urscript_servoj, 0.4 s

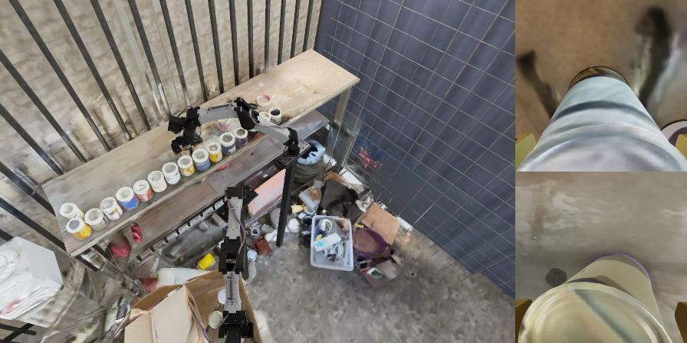R joints 46 145 134 -61 5 50, 401 185 636, 27 16 -95, -6 -98 -19, 94. L joints 134 177 126 -31 0 0, -362 582 323, -10 11 -99, 72 70 0, 93. Camera -551 646 1816, 40 -42 -81, -72 -69 0
servoj([0.8054, 2.5346, 2.3455, -1.0732, 0.0928, 0.8753]) # right
rq_move(0) # right
servoj([2.3395, 3.0928, 2.2034, -0.5396, 0.0080, -0.0045]) # left
rq_move(2) # left

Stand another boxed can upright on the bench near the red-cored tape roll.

servoj([0.8051, 2.5401, 2.3646, -1.0832, 0.0879, 0.8761]) # right
servoj([2.3393, 3.0917, 2.2095, -0.5398, 0.0078, -0.0020]) # left
rq_move(0) # left
